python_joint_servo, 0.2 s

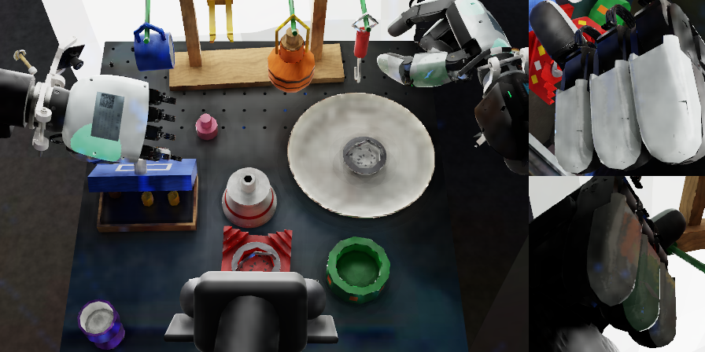R joints -34 -67 83 34 32 -29, 589 -157 148, 28 93 -23, -96 29 -1, 36, tips 21 99 77, 25 41 84, 22 75 6, 41 72 -3, 58 70 -12. L joints 22 -62 96 91 -79 16, 458 160 100, -10 -19 -98, -12 -97 20, 34, tips 27 -101 78, 30 -45 85, 13 -78 8, 31 -76 -3, 47 -74 -13. Camera 3 0 859, 48 1 -87, 0 -100 -1
right.servo_j([-0.590, -1.163, 1.450, 0.602, 0.563, -0.507])
right.gripper.move(0.036)
right.move_thumb(0.021, 0.099, 0.077)
right.move_index(0.025, 0.041, 0.084)
right.move_middle(0.022, 0.075, 0.006)
right.move_ring(0.041, 0.072, -0.003)
right.move_little(0.058, 0.070, -0.012)
left.servo_j([0.383, -1.074, 1.671, 1.590, -1.380, 0.284])
left.gripper.move(0.034)
left.move_thumb(0.027, -0.101, 0.078)
left.move_index(0.030, -0.045, 0.085)
left.move_middle(0.013, -0.078, 0.008)
left.move_ring(0.031, -0.076, -0.003)
left.move_little(0.047, -0.074, -0.013)

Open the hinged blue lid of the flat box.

right.servo_j([-0.589, -1.160, 1.457, 0.583, 0.555, -0.485])
right.gripper.move(0.042)
right.move_thumb(0.021, 0.098, 0.077)
right.move_index(0.026, 0.041, 0.084)
left.servo_j([0.299, -0.981, 1.576, 1.653, -1.373, 0.274])
left.gripper.move(0.039)
left.move_thumb(0.027, -0.100, 0.078)
